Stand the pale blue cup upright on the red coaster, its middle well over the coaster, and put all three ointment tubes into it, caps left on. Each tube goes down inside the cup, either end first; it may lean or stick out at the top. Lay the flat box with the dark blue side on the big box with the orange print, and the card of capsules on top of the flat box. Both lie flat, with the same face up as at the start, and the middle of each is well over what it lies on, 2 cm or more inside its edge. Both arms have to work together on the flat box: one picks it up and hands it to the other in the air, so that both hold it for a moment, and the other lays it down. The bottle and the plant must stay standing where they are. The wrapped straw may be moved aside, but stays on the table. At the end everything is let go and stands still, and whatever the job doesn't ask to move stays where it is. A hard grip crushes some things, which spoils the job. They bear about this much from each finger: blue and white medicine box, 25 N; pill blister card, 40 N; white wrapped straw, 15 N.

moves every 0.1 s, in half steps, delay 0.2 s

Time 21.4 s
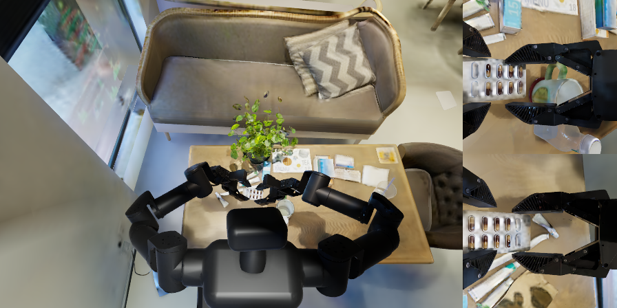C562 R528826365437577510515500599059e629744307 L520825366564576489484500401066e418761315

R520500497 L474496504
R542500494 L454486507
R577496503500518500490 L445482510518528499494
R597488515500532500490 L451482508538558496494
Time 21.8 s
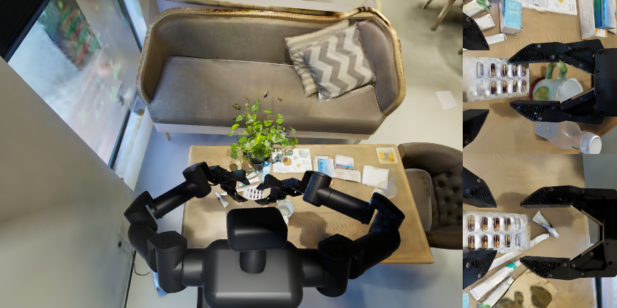C562 R530825365436576510515500599059e631743305 L517824366564576489483500401077e416760315

R613482537500546500490 L447496511548570500489
R617478555500554500490 L451504510549572500492
R621486560500558498490 L457510511549574498489
R622492560500560498490 L458514513549574498492
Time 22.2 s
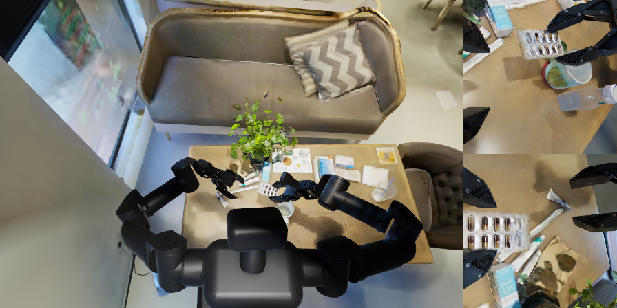C562 R549823370441576526540500592059e638736296 L508820367561578485446527420069e412755316

R626500557500564498490e513488464 L466516513547578496490
R625504555500566500490e509494471 L468516512544578493493
R623512547500564500490 L470516514541578492490
R627516546500564498490 L470516514540578494493
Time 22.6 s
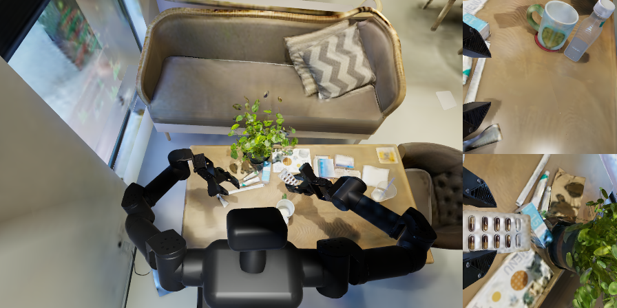C562 R574821383458576549576500565059e642732289 L501823368554582481416549475058e418752323

R625512547500562500490 L477510516539578492490
R625512547500560500490 L476510512543586489493
R619510544500554500490 L469514510544600487490e484438525
R610506544500546500490 L463516507547616484493e470424520
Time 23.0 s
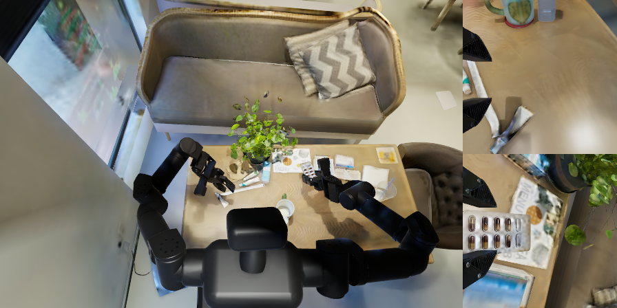C562 R599824392485577562597500524059e642732287 L496828370548585479420552529048e427748332

R583502535500532500490 L449520503552632485491e460424514
R556498527502520500490e493520504 L444522490552646485493e456432505
R527494518502510501490e496516499 L442524474548652486491e458446498
R509500504 L441528461541646490493e465464492
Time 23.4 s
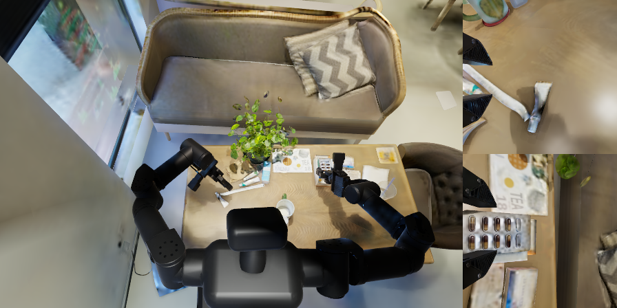C562 R619826399503577564600500495059e641734288 L494831376546587481447544573039e425741334

L444534465531626490495
L452536483526604487500
L456536499523588484500
L461536502521582484500
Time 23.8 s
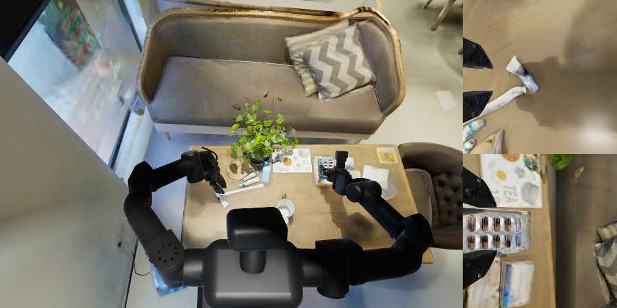C562 R621826400505577564600500492059e641736288 L486835373533590470532519593031e420736334

L469534502516564490500
L476530502511546493500
L484518502505524497500e524498514
L492510500e511490510
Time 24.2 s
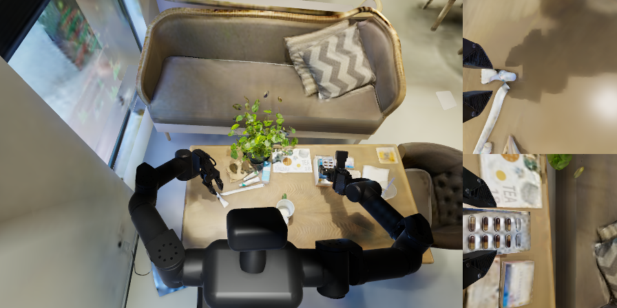C562 R621825401505577564600500492059e641736288 L480841374526591467577501564031e424739335

L492502502
hold
hold
hold
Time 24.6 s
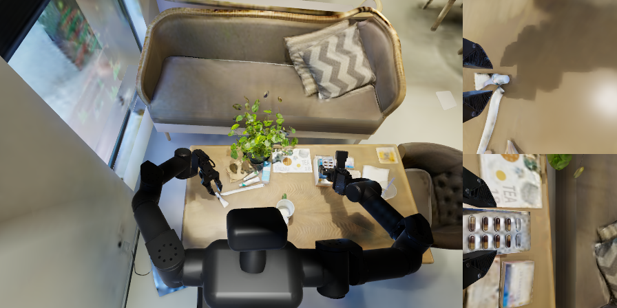C562 R621825401505577564600500492059e641736288 L479843373524591467581500559031e427739336

R502510500 L499514504
R502520500 L498526507
R502526500 L500536498
R500528498 L500538492e529508509
R500522498 L500530492e526498512
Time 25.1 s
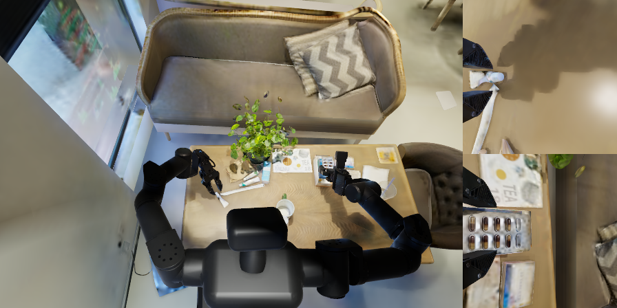C562 R621827401505576564600500492059e640737288 L479845375524591467581499559031e429741337

R501516498 L491520496
R501508498500500500515 L494508501500502502470
R501504498500500498515 L500502498500502500470
R502502500500500498512 L499502496500500500479
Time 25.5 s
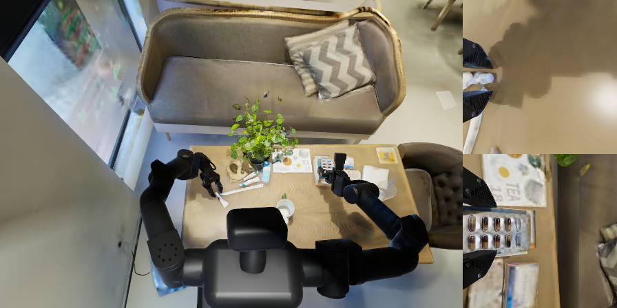C562 R621831401505577564600501492059e639739289 L479850374524591467581500559026e433741338

R500502500500500500506 L497504497500500502488e505494505
L497504497499500502488e505494505
L495504497499502502488
L497502497
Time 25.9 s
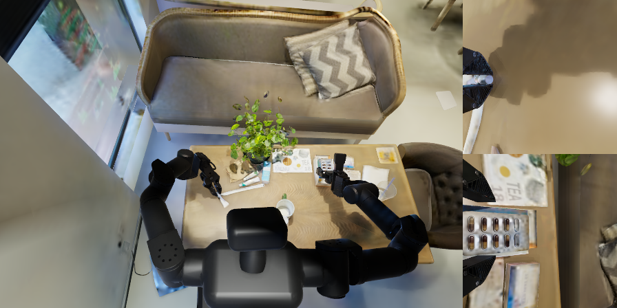C562 R621831400505577564600500492072e639740289 L480850374524591467581499559014e434741339

hold
hold
hold
hold
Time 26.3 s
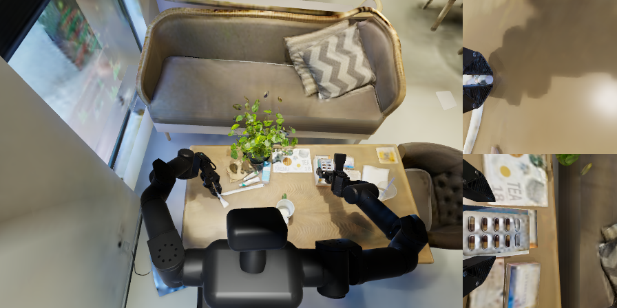C562 R621832400505577564600500492072e639740289 L479850374524591467581500559014e434741339

L500478498
L500454500500498500490
L520424499486462502490
L543406497474426503490
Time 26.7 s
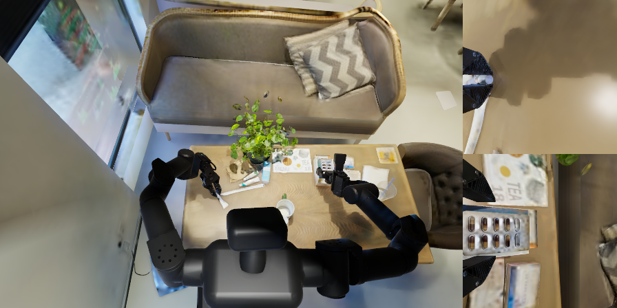C562 R621832400505577564600500492072e639740289 L479848373523591466581501559014e432739339

L563414486469416502490
L572428484470418504490
R499478490 L576440483468420504490
R499458480 L574444483468420502490
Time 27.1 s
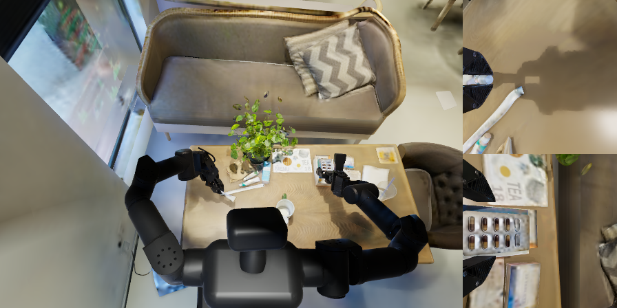C562 R621832400505577564600500492072e639739289 L486834371538586465541518589014e422729337

R483446473497490495500 L573450486459422502490
R464448470491482490500 L570452484452426500490
R419462475483466482491 L571458488451428500490
R384474482480454476491 L569460489449426501490
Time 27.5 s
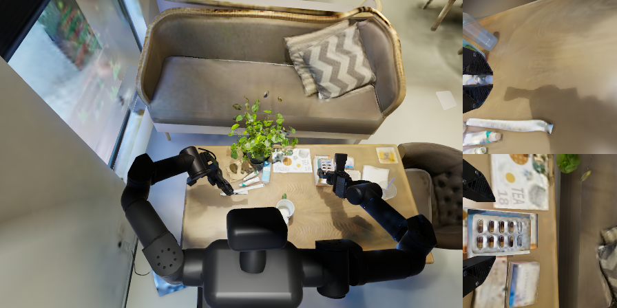C562 R619825396504578562600498496072e641734287 L500825366554578469486546588014e420727336

R359484490478446477486 L567460489446428499490
R360494492477444475490 L565462488444430498490
R363500496478440477487e434550597 L562464491437434497490
R367504497477436481491e428534599 L559466487433440494490
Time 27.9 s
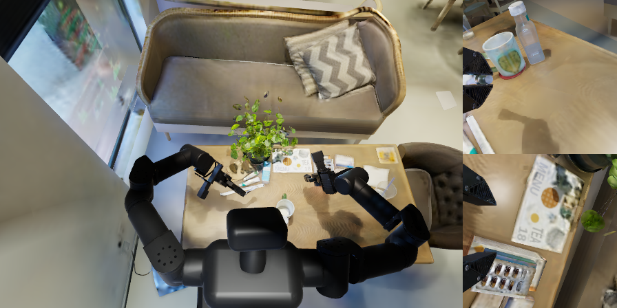C562 R598822390500588548594483530062e637737296 L514817362569567473448572545014e422732336

R372508493477436483488 L561470489431442495490
R377508494477436483492 L560474483429442495490
R378514492478434487489 L561474478427446496490
R381516495481432490492 L563472472424450494490
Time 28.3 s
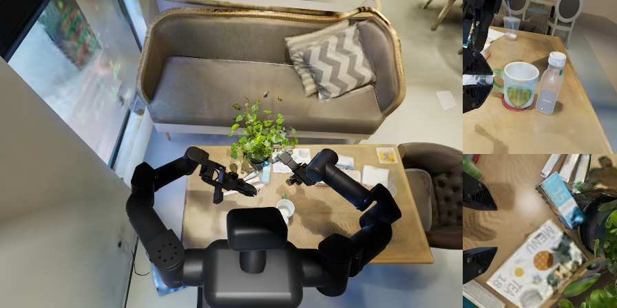C562 R572825387495595530568481571049e623742316 L528810360583552478444581480014e421738333

R387522494482432492488 L569470470421458491490e494540475
R389526495479432491491 L571472470419464490490e502548477
R389534501482434494493 L582474473418464488490
R384538507484434502500 L587478470420464487490
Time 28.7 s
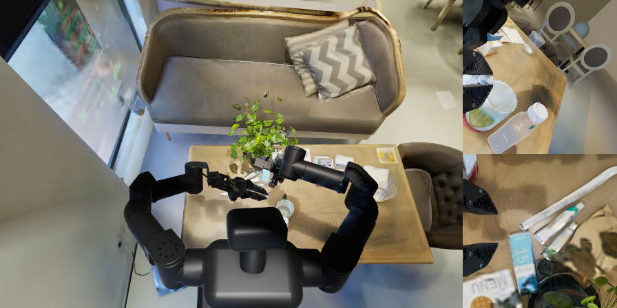C562 R546830385489599510525493597037e608734332 L541805355591538484464553423014e418745328

R391548509484440504500 L568508475433470488490
R394552514486444503500 L545536480448478490490
R419544514488460503500 L520570497472486495490
R447538509492476500500e424548494 L505586503491496498490
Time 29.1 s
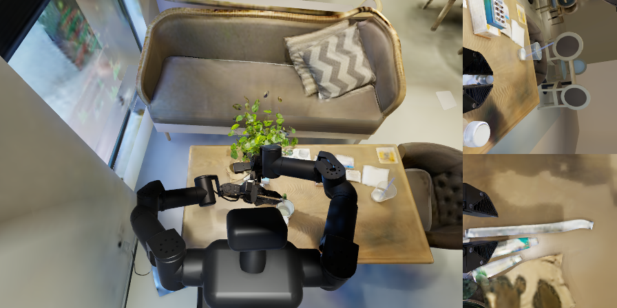C562 R522837386486599492479504598033e588731341 L555804350597523490488508401014e423754325

R477522506498492499500e465536490 L500574506
R484512494 L500556506e525538477
R495502497 L501536506e518528481
L502526510
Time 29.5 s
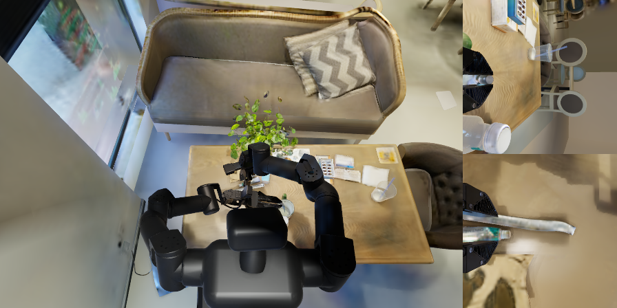C562 R513843388488598486464509593033e574738341 L556819349597521491491500400014e430763322

L502510510502498500514
L500500508500498500513
L500494508500498500510
L500494508
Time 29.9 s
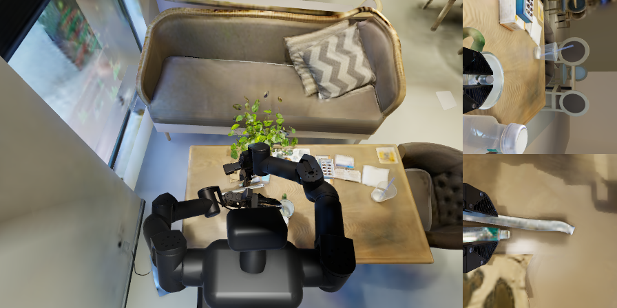C562 R512843388487598486464509593033e574738341 L556825349597521491491500400018e432767320

L500494508
L500494508
L500494508
L501496506
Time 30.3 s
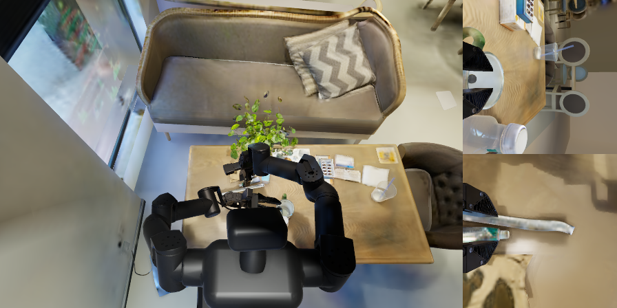C562 R512843388487598486464509593033e574738341 L557825349597521491491500400024e432767320

hold
hold
hold
R493512498 L478488502
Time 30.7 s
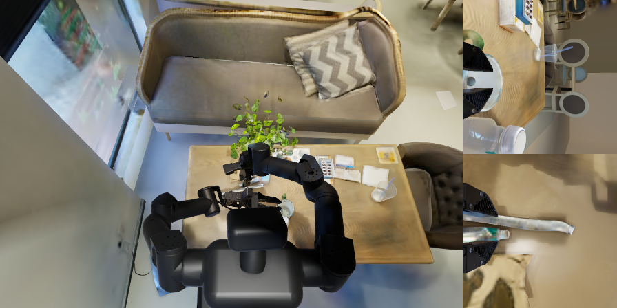C562 R512843388487598486464509593033e574738341 L557824350597521492492500400024e431766319

R488526495500502500500 L455476503
R490534494 L412466502501490504500
R495534495 L384460497500482506500
R500526498 L363462487499478511500
R501520498e493524489 L363462481497476511500
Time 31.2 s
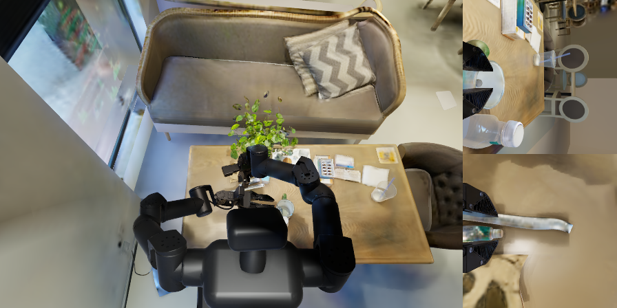C562 R510848387487598486465508593033e571741340 L544819351597522498497500400024e420760316

R502512500500500500467e500518492 L361460482497474513500e391424404
R497506495497502503467 L362462484497472513500e407420396
R500500500498502500476 L367460486499474511500
R502500500500500500481 L372464485499476511500
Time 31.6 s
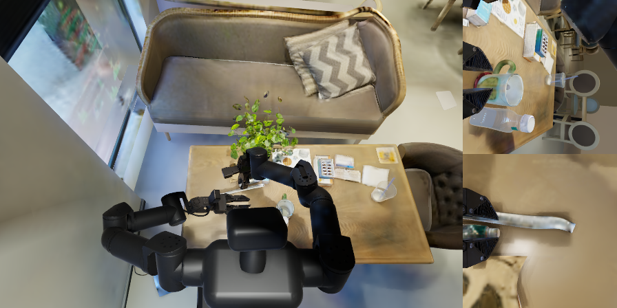C562 R510851387487598486465508593022e569745339 L516811349594531515516499401024e397745301

R500500498500500500481 L402472490500484506500
R500500500500500500481 L432482491499490504500
L469494491
L490500492
